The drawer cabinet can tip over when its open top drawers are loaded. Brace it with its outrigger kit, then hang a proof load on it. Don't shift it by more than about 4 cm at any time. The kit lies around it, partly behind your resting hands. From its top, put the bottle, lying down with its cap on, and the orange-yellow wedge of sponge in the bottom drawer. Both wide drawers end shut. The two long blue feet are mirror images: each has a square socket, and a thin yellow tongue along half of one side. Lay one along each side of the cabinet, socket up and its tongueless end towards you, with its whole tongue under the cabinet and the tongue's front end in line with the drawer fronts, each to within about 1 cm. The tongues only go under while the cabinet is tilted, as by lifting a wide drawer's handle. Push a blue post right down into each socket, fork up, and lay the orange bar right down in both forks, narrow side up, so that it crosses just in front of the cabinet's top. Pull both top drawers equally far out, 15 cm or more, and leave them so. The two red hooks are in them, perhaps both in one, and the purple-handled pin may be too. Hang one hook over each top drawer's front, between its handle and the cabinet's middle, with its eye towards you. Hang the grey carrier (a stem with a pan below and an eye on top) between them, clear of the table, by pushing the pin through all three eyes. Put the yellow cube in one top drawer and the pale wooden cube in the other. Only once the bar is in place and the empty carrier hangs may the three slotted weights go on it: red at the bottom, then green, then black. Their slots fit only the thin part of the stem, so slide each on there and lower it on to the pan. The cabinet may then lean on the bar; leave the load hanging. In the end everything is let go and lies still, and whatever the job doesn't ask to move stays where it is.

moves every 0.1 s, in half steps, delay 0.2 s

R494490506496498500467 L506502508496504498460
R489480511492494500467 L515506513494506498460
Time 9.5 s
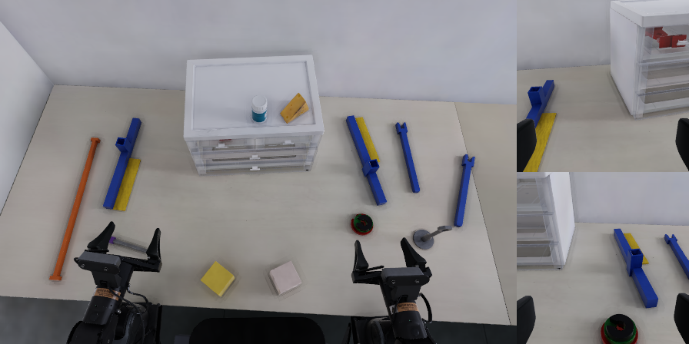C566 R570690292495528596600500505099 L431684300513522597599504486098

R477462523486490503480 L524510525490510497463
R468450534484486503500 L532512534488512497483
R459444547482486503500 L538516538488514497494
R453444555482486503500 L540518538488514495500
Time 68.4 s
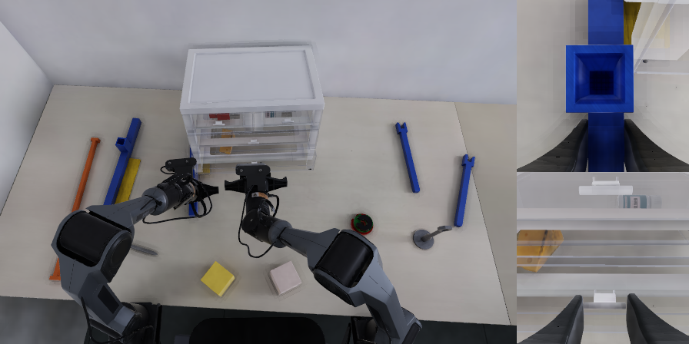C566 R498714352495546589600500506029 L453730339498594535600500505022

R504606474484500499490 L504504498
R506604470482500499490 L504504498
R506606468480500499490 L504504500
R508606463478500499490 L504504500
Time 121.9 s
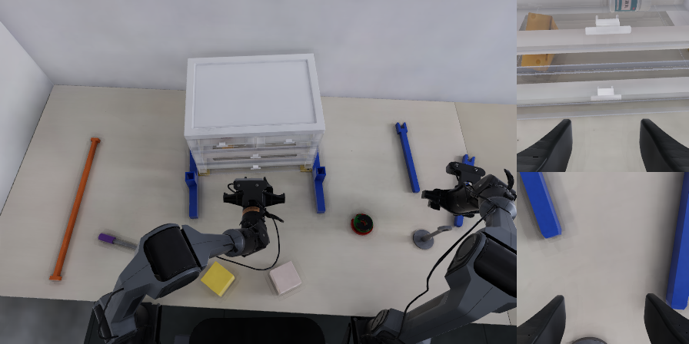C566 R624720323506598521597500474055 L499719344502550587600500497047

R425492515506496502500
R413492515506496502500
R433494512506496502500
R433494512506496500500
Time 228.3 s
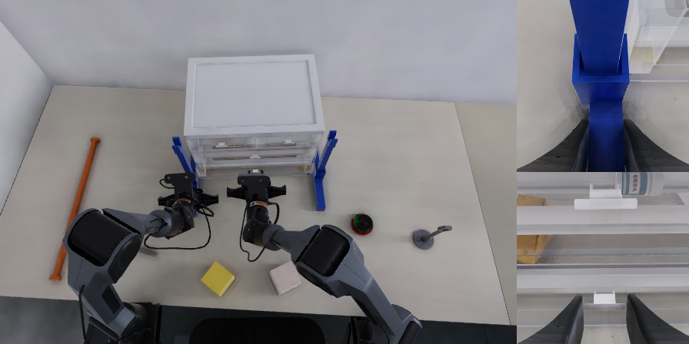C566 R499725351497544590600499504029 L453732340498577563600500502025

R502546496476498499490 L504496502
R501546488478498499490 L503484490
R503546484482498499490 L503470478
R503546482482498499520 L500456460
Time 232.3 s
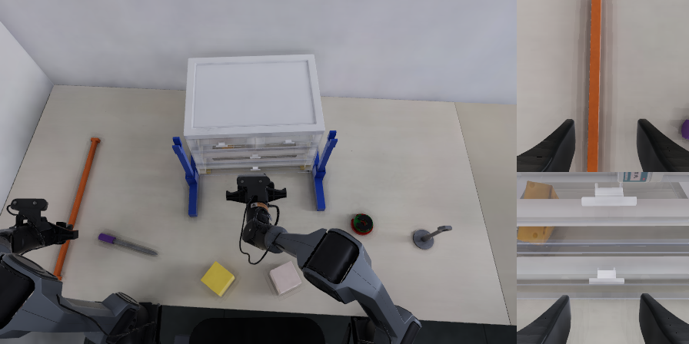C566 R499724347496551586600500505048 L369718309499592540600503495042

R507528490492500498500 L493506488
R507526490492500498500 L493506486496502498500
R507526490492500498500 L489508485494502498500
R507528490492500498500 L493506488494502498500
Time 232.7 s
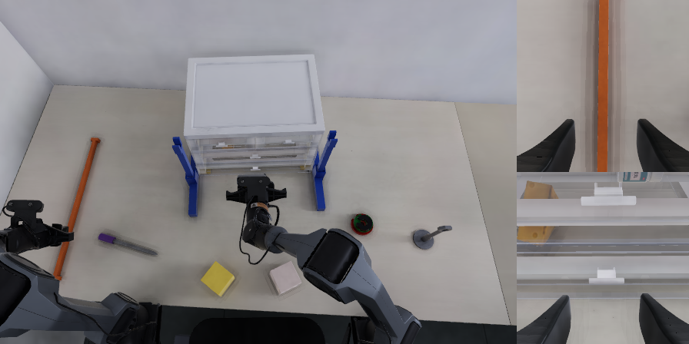C566 R499724347496551586600500505048 L367718307499592539600503494042

R507528490492500498500 L498506492
R507526490492500498500 L502506494
R507526490492500498500 L504506496
R507526490492500498500 L504506496
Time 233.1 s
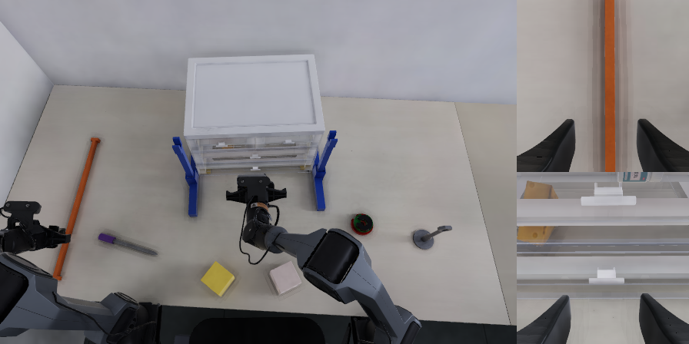C566 R499724347496551586600500505048 L365718306499593538600504493042

R507528490492500498500 L504506496
R507528490492500498500 L504506496
R507526490492500498500 L504506496
R507526490492500498500 L504506494
R507528490492500498500 L504504496
R507528490492500498500 L502502498
R507528490492500498500
R507528490492500498500
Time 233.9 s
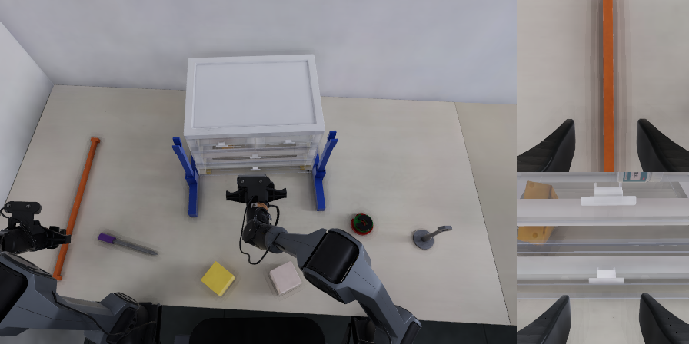C566 R499724347496551586600500505048 L366718306500593537600503493042

R507528490492500498500
R505524490492500498500
R504520492494500500500
R504514496
R504510498
R502510498
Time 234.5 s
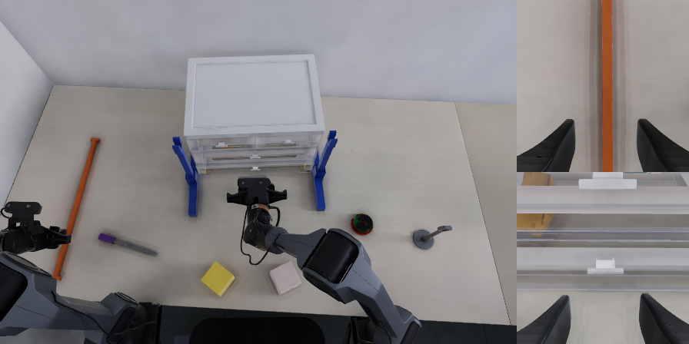C566 R499726346496553585600500505048 L366719306500593537600503493042

R502508498
R502508498
R502508498
R500508498
R500508498
R500506498
R500506498
R502506498
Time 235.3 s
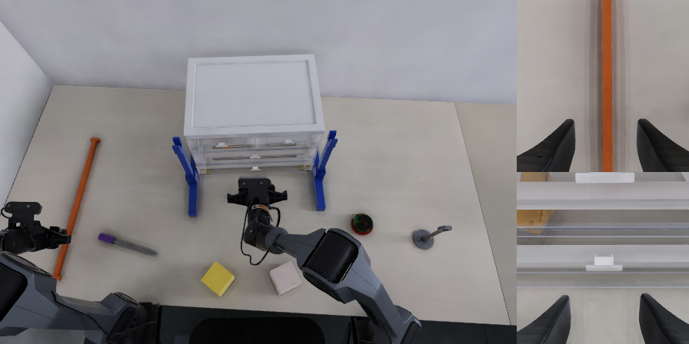C566 R499726346496553585600500505048 L366719306500593537600503493042

R500506504
R501508510
R499508516
R497506522502500500500
R500502526
R499500520
R499500520
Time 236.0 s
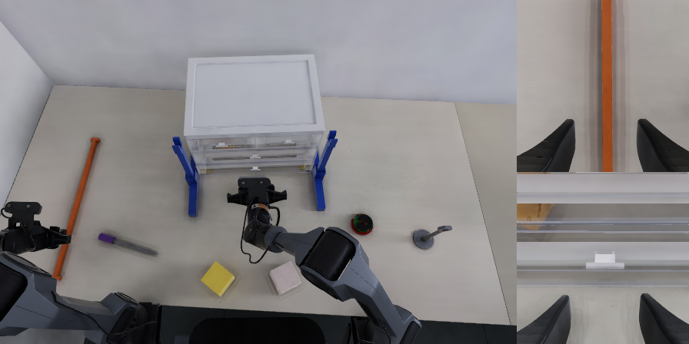C566 R499728347496554584600499505048 L366719306500593537600503493042

R499500522504502500500
R499500524
R499500524
R502496526
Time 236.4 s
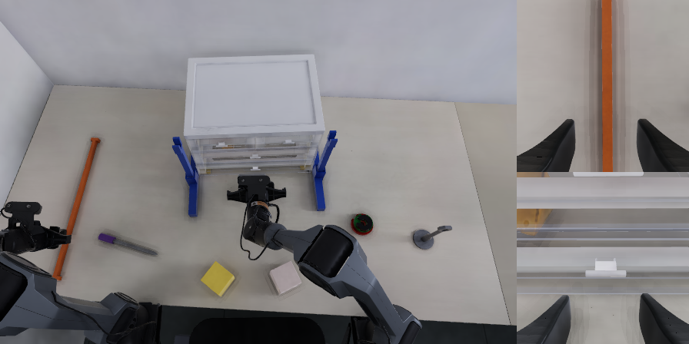C566 R499729349496553585600500505048 L366719306500593537600503493042

R502496526
R500496526
R499498524
R499498518
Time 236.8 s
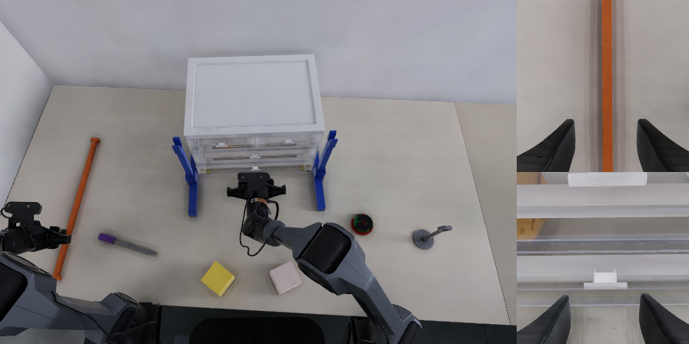C566 R499729352497552585600500504048 L366719306500593537600503493042

R501498512
R500498508
R500498508
R500498508
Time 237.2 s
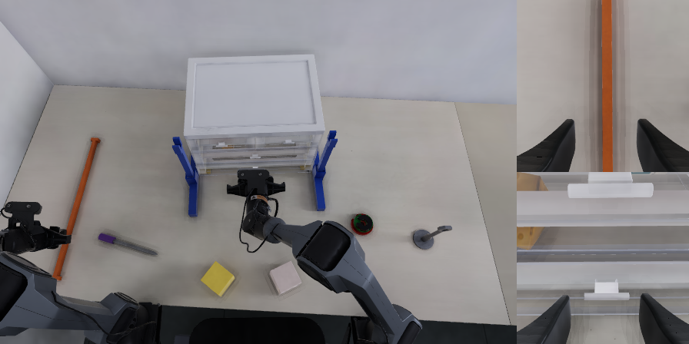C566 R499729353497552585600500504048 L366719306500593537600503493042

R500498508
R500498508
R500498508
R500498508
R500498508
R502498506
R502498504
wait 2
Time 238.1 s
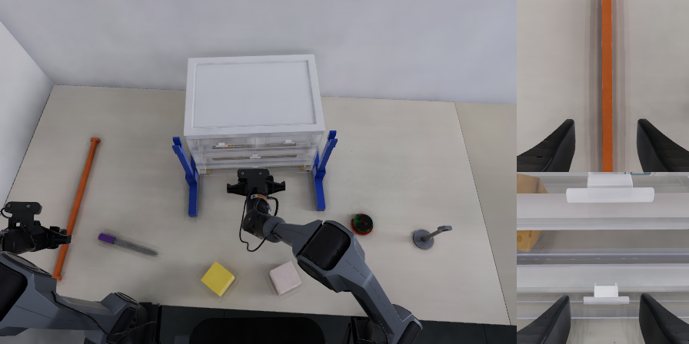C566 R499729354497552585600499504048 L366719306500593537600503493042

L503522510
L503542520
L504556528
L506560532
R501486478 L506556528
R501472456 L505550522
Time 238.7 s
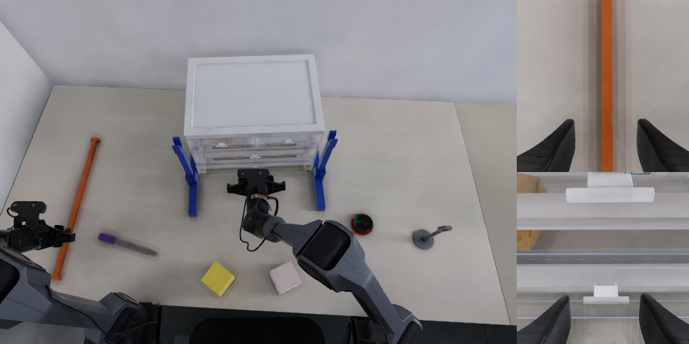C566 R499729354497552585600499505048 L366726309501593536600501493042

R504458436506492492500 L505540516
R503448424511486483500 L507532512
R506452436518480475500 L506520506
R505456452522474469500 L506512502
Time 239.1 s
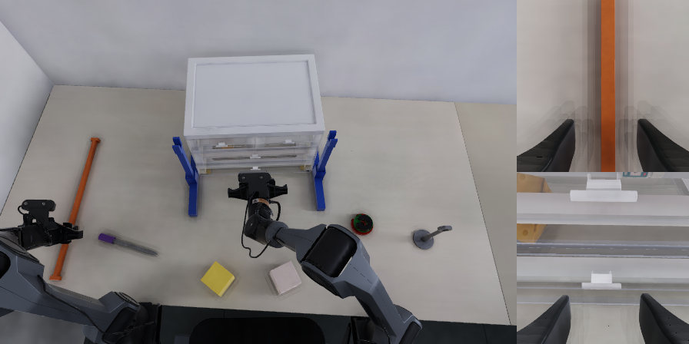C566 R500724347496551586600495508048 L366732312501593537600501493042

R506460464524472466500 L506506500500502500460
R504460468524470464500 L506506500500502500460
R502458468524470464500 L506506500500500500471
R502458466524470464500 L506504500500500500491
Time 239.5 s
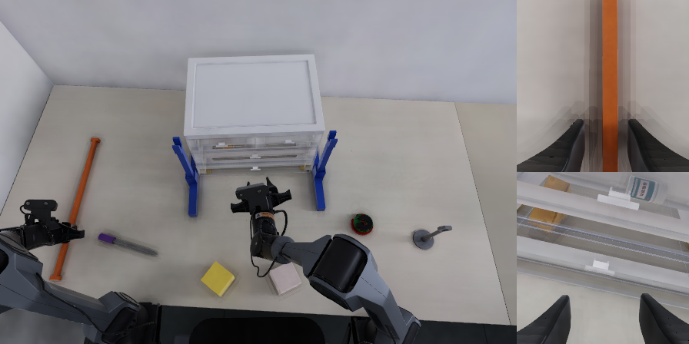C566 R502719341491543590595476521048 L366733313501593537600502493010

R502460466524470466500 L506504498500500500491
R502460466526470466500 L506504500500500500490
R502460466526470466500 L506478500
R502460464526470466500 L506454498
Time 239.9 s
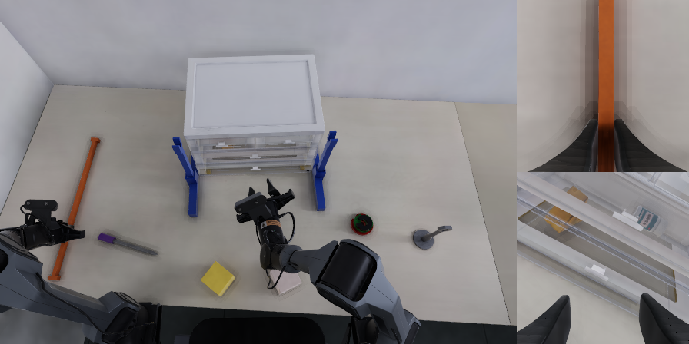C566 R503714337483536592583455533048 L366733313501593537600502492010

R502462466522472469500 L523434509502504498490
R500464468520474471500 L535422522506510500490
R500468474519478477500 L540430528506512500490
R501470476517480479500 L550436533508514500490
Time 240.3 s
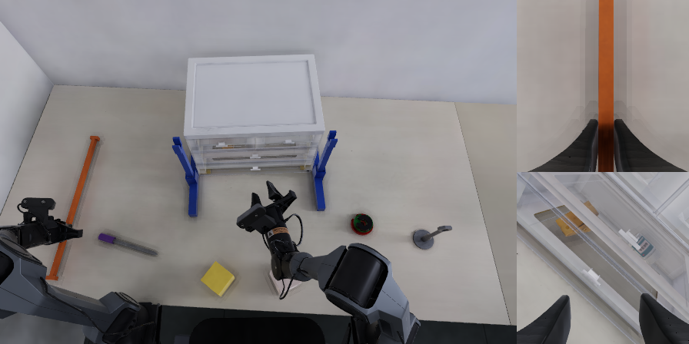C566 R503709332475530592567437539048 L368726313502593537600501491010

R501472476517482481500 L560442534510518497490
R503472476517482481500 L567442540512520497490
R503478482513486487500 L552456531508516500490
R503476482513486485500 L554456531510514497490
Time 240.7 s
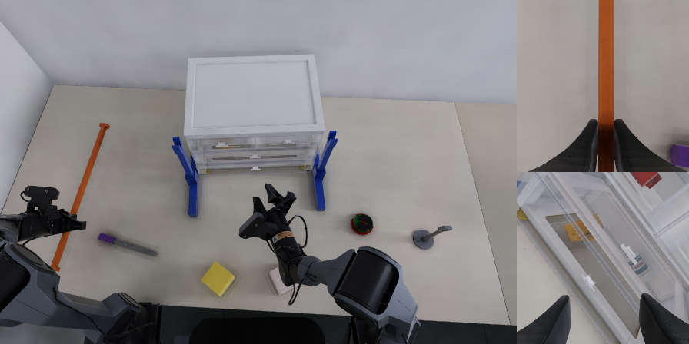C566 R503706329468526591554426540048 L376717318507591540598500482010

R505476482513486483500 L560450532512514497490
R507472480515484481500 L570444536514518497490
R507478484511488487500 L556454529512512497490
R507478484513488487500 L558454527512512497490
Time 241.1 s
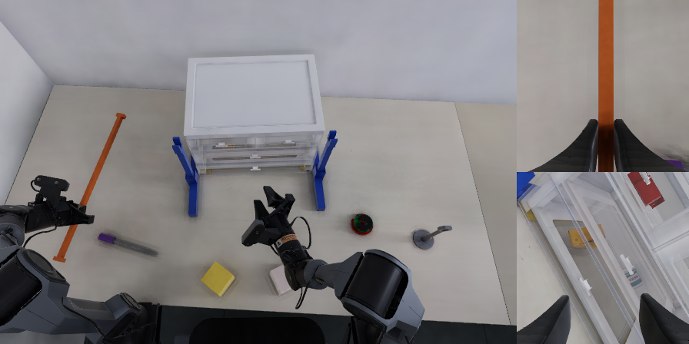C566 R503704326462525589542419540048 L385711322512590543596500473010

R507476484513486485500 L562450526512514495490
R507474482515484481500 L574442530514516495490
R505478486511488487500 L557452523512512495490
R505482484511488485500 L557448523514512495490
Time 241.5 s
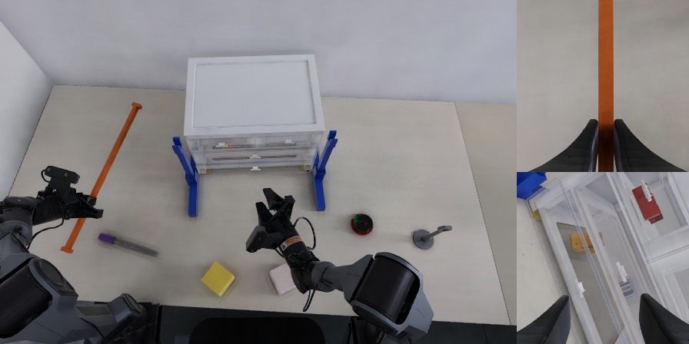C566 R504701324457523587531413538048 L394705326517587545594500465010

R507482482511486483500 L562444524516514495490
R509482477513482479500 L574434526518516495490
R507488482509486485500 L557448521516512495490
R507488482509486485500 L559446516516512495490
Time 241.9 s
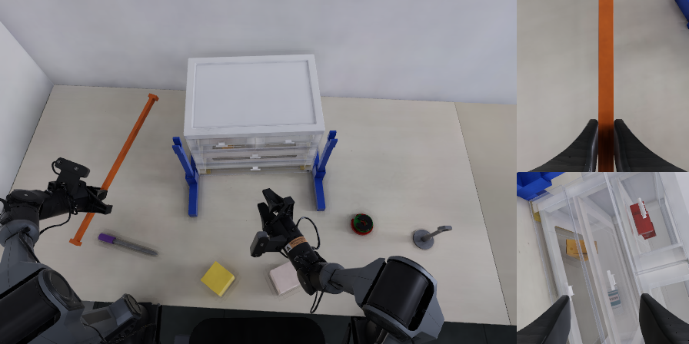C566 R504698322452521585519408534048 L403698328523585548590500457010

R507484480509486483500 L563442516516512495490
R507482478511484479500 L575432515518516495490
R505488482509488485500 L559446512516512495490
R507490482509488485500 L560446506516512493490
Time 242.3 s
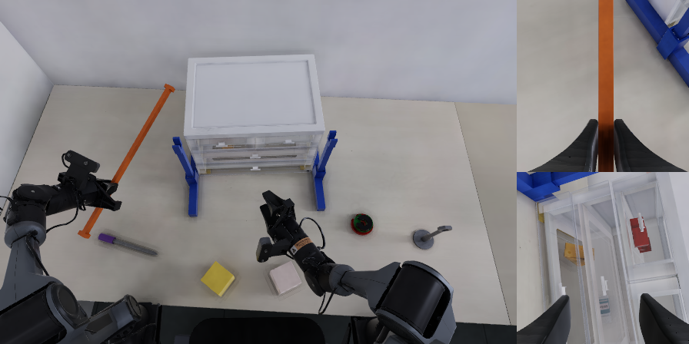C566 R504695320447521582507405529048 L413691330528581551587501450010

R507486482509486483500 L566442504516514493490
R509482477511484479500 L578434501517518491490
R507488482507488484500 L560446502514512493490
R507490482507486484500 L564450498513514491490
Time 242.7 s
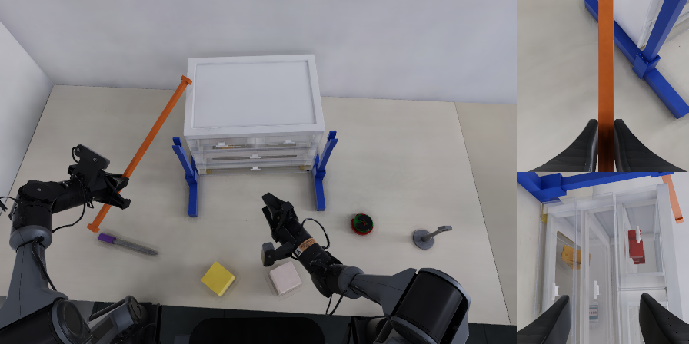C566 R505692318442522579495403524048 L422685330535577553582502443010

R507490480509486483500 L572450492513516491490
R507486478511482479500 L585446487515522491490
R505490482507488486500 L566456490512516493490
R507492482507488486500 L565480488506518494490
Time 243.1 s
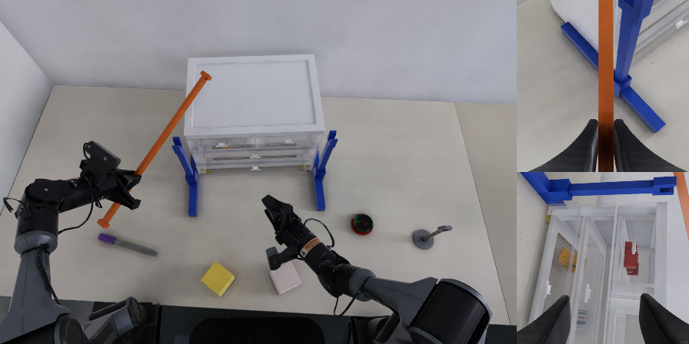C566 R505690315438524575483403517048 L432679329542574553577502436010

R507490480509486483500 L573498484502520494490
R507486478511484479500 L587508479500524492490
R505492482507488486500 L565508482500518492490
R505494484505490488500 L563514482500516494490
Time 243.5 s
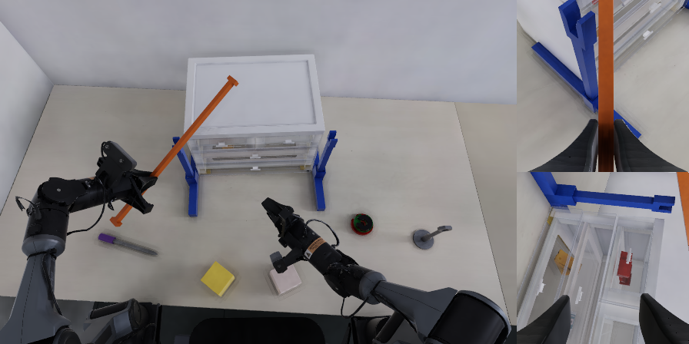C566 R506688313435526571473404509048 L443678326550573547568501427010

R505492486505490490500 L567522482498518494490
R505490486505490488500 L579532479496522494490
R503494488504492492500 L557526486498514496490
R502496492502496496500 L557526484498514496490
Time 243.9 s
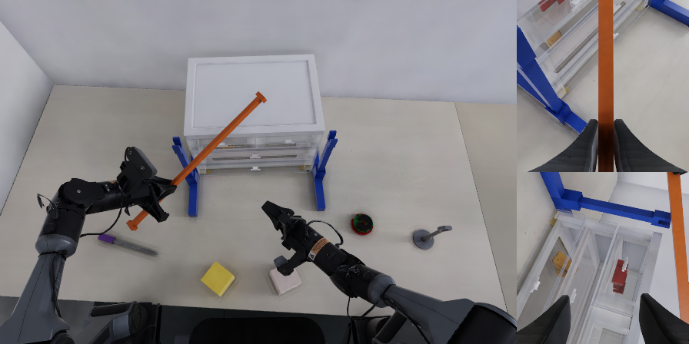C566 R506687311432528568465406504048 L454682322557573538559497419010

R502492494 L563530480498516496490
R502492496502498500500 L575536473496520494490
R502492496 L557526480498514496490
R500494496 L557526478498514496490
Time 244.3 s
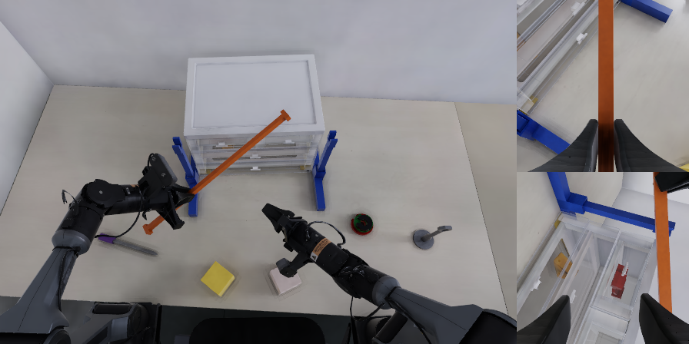C566 R507687310432530567462408502048 L463687318561573529550493414010

R500494496 L559526476496514496490
R502492496500500502500 L561528474496514496490
R502492496 L551524477496512496490
R500494496 L543520481498510498490
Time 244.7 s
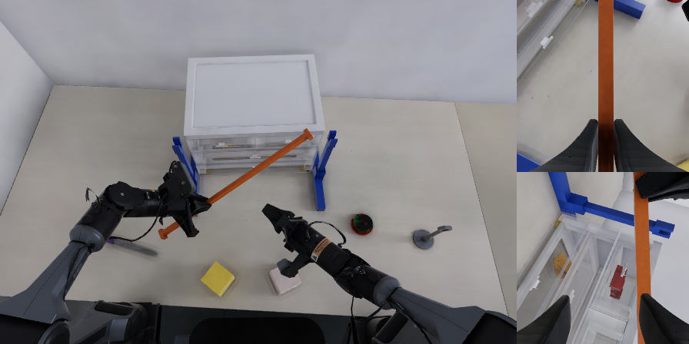C566 R507686310431530566461408501048 L472691314564574521541490410010

R500496498 L535516484500508498490
R500496498 L529514486500506498490
R500496498 L525512488
R500494498 L521510489500502498490
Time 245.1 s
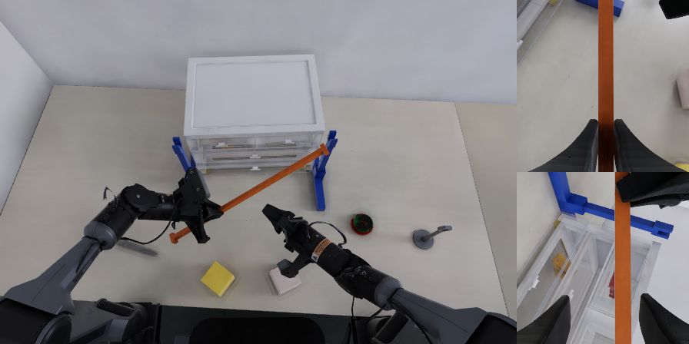C566 R507686309431530566460408500048 L478694311566574516536488407010

R500496498 L519510491500502498490
R500496498 L514508493
R500496498 L514508493500502498490
R500496498 L516508493
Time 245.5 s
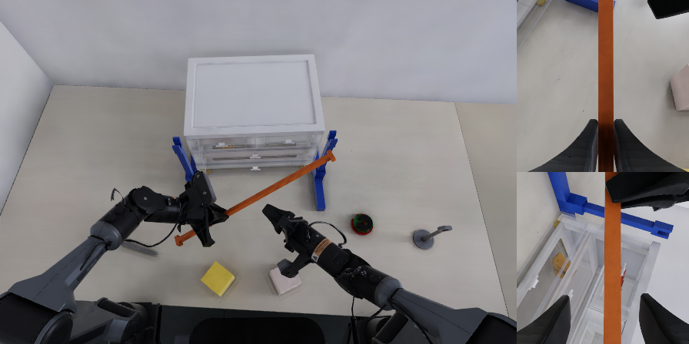C566 R507686309431530566461408500048 L481695309566574514534487407010

R500496498 L516506493500502498490
R500496498 L512504495
L506502498
L504502500
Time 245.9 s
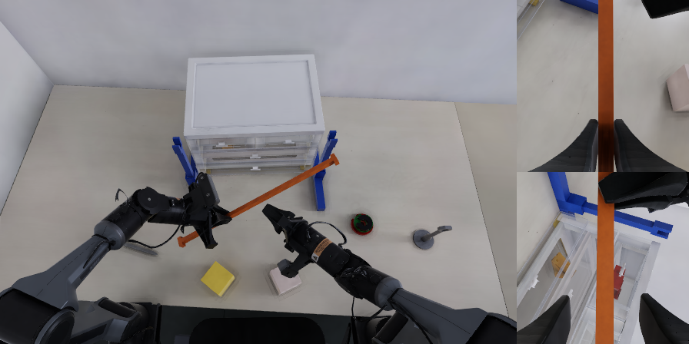C566 R507686309431529566461408500048 L482696309566574513533487406010

L504502500
L504500500
L504500500
L504500500
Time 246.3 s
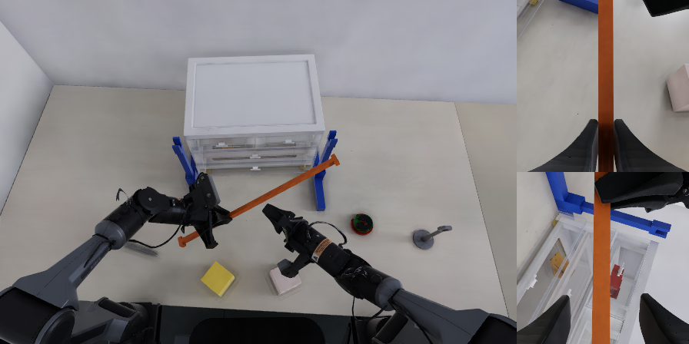C566 R507685309431529567461408500048 L482696309566574512532487406010

L504502500
L504500500
hold
hold
hold
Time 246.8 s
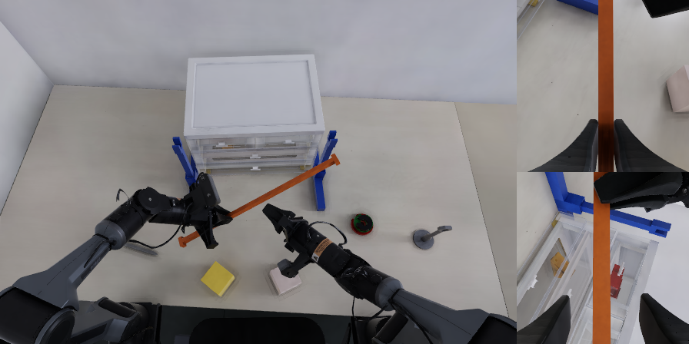C566 R507685309431529567462408500048 L482696309567574513533487406010

hold
hold
hold
hold
hold
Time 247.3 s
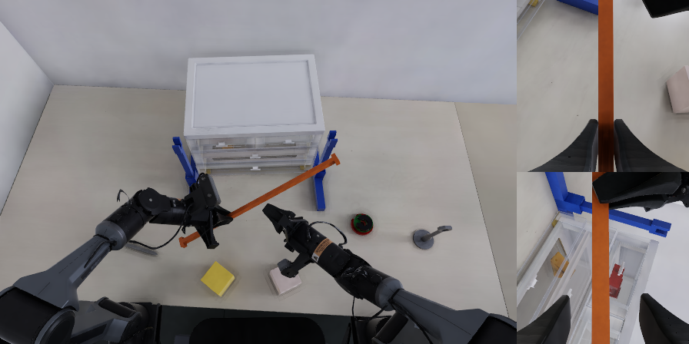C566 R507685309431529567462408501048 L483696309567573513533487407010

R489506511
R477512521
R466516530
R456514537
R458512537504498500500
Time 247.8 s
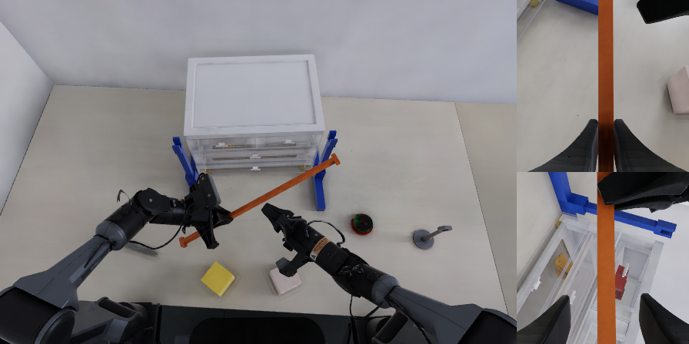C566 R505688311432531566461408503048 L483696309567573513533487407010

R460510535
R472506526
R477502519
R487500511
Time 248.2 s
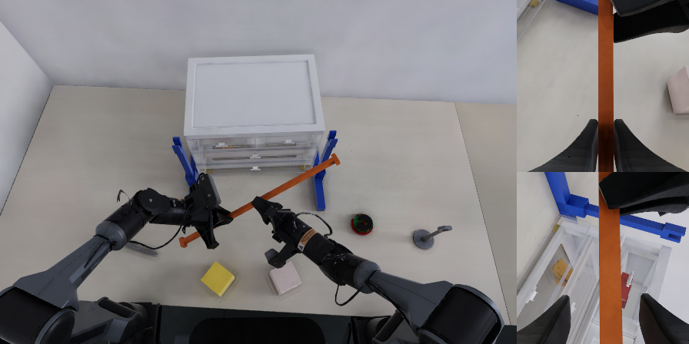C566 R500690316432531566461408503048 L483696309567573513533487407010

R490498507
R492498504504498500460
R492498504502498500460
R492498504502498500467
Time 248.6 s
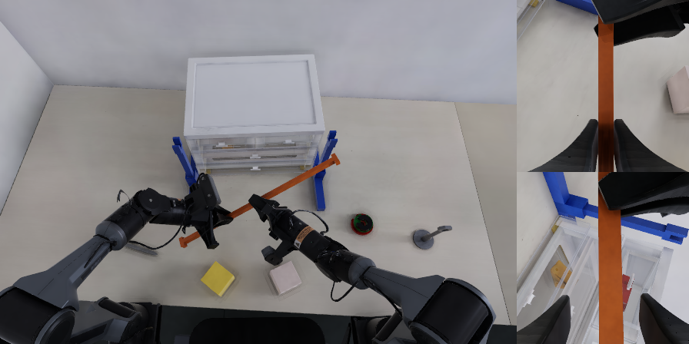C566 R499691317432531566461408502034 L483696309567573513533487407010

R494502504502498498485
R494502504502498498485
R494502504502498498485
R494502504
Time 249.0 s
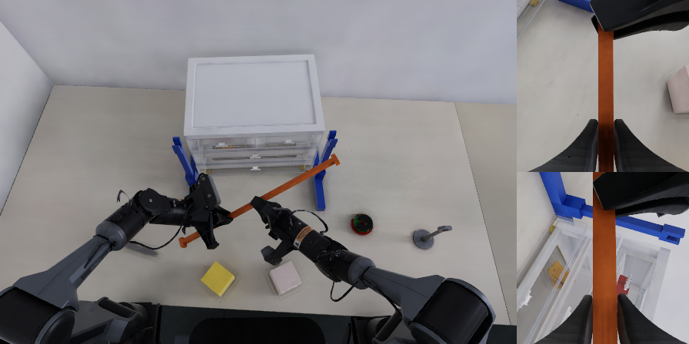C566 R498690317431530566462408502016 L483697309567573513533487407010

R494502504
R494502502
R496502502
R496502502 L502500498500500500524
R496502502 L502500498500500500525
R496502502 L502500500500500500519
R496496502
